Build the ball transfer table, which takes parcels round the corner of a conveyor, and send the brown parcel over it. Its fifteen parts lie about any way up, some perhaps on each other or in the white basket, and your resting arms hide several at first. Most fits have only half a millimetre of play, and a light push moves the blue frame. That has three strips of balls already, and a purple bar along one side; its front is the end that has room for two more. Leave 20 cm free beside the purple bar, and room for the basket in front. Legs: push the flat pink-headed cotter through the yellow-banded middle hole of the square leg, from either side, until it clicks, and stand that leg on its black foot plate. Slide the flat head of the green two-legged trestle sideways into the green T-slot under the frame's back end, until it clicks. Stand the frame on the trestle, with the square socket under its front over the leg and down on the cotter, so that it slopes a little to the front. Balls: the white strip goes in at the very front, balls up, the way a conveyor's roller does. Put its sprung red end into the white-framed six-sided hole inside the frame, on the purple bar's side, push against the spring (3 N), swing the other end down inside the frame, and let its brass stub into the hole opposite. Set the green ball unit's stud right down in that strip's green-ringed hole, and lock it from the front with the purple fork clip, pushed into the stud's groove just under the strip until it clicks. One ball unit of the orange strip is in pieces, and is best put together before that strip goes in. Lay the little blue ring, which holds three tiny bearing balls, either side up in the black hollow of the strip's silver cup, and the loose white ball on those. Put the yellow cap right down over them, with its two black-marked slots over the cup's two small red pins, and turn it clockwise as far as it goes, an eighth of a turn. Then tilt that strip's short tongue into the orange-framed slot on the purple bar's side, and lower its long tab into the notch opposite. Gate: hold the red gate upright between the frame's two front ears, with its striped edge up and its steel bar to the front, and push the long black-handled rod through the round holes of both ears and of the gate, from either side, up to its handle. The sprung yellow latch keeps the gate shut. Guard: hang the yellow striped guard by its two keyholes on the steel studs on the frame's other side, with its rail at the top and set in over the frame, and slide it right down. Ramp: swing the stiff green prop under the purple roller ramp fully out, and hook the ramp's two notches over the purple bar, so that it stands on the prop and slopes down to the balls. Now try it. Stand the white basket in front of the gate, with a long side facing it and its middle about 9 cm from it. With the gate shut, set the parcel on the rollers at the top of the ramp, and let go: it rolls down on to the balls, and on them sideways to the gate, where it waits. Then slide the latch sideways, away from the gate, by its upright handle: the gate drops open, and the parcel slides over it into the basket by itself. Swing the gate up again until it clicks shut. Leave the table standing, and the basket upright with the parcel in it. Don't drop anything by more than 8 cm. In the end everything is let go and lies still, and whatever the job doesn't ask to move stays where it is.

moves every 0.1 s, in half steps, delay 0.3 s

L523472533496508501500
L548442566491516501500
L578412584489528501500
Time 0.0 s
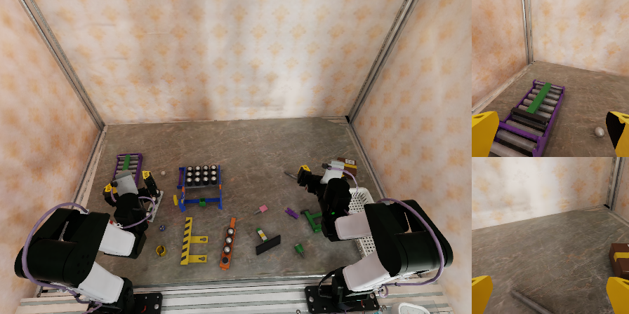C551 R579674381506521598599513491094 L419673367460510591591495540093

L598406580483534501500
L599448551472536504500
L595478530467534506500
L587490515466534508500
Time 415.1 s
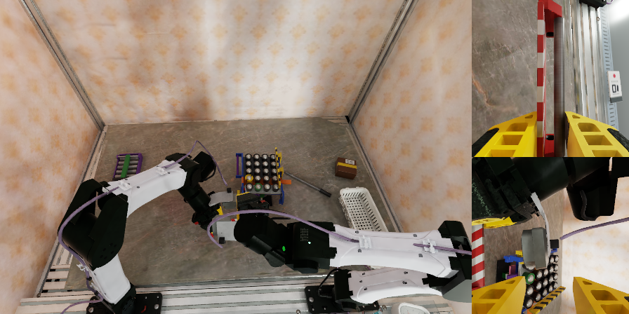C551 R507645331461546580496412548039 L496679326555574461499454411020

R525460541487504488500
R530470539485504487500
R539480544481506486500
R548476559479512487500
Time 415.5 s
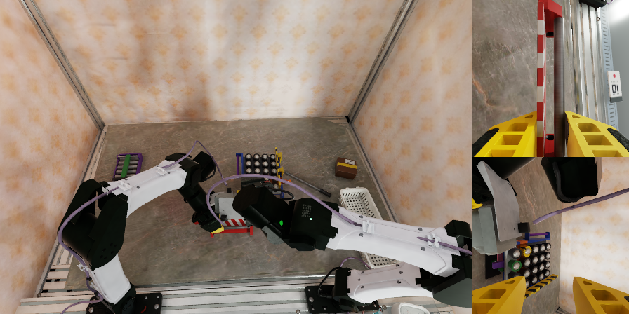C551 R512638341472552581497415553039 L496679326555574461499454411020

R537478541484506491500
R540484534482504492500
R545492537478506491500
R555490551475512492500
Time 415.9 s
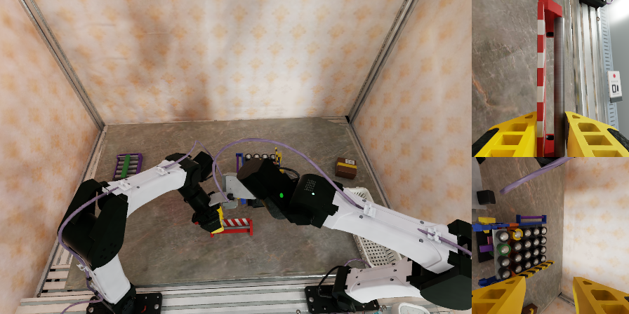C551 R518636349481558579497419559039 L496679326555574461499454411020

R541492536481508494500
R541498528480506496500 L510478514504500501490
R550502528478506497500 L518454529508502502490
R561502540475510498500 L528432543514502502490
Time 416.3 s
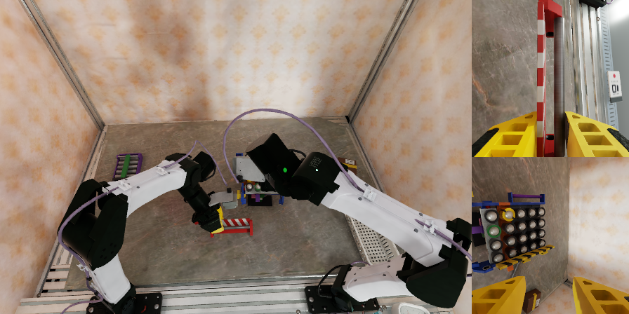C551 R527635357492565575500425566039 L496679326555574461499454411020

R570506543473514498500 L534428553520502504490
R566512538473512500500 L530442550518502510490
R563518533472512502500 L529456547514502515490
R565522527472512504500 L532470552518502516490
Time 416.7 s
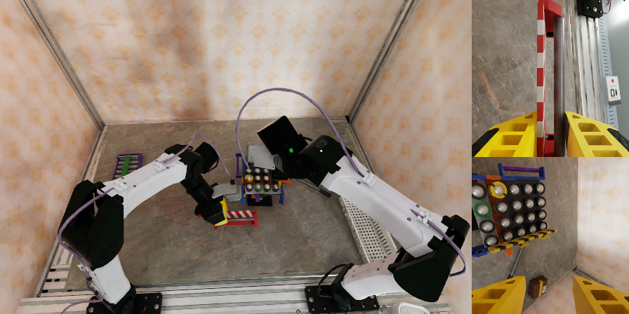C551 R536637364501572569505431572039 L500669331557575466497460408020

R564524524473512506500 L534478557520500515490
R564524523472510508500 L537480560525498514490
R563528520474510510500 L542492566527498513490
R561530519473512512500 L547506570530496512490
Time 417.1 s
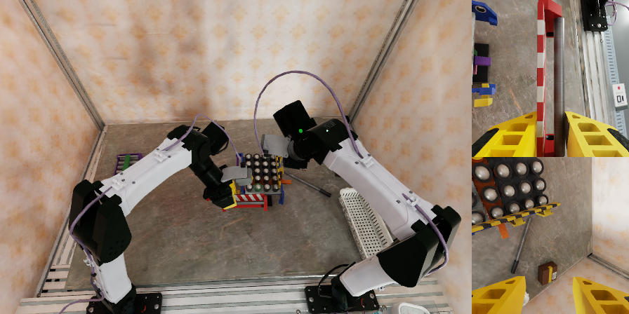C551 R549641371510580559515441579039 L506657337555579474496471404020

R560534517473512512500 L550516573530496510490
R558538514474510515500 L552538575533494508490
R558542510476510515500 L557552579534492505490
R557544506476510515500 L561562585539492502490
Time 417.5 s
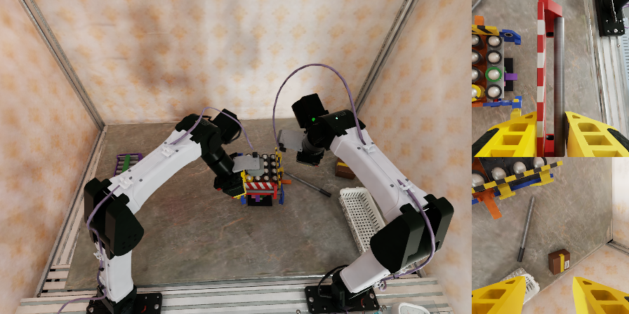C551 R562647376516587546527451583039 L513652344553583484495484401020

R534532500481504515500 L552556575532492500490
R530542497479504514500 L537548562523494501490
R535550494478506516500 L525534552517494499490
R548562494476510517500 L521526547513494500490
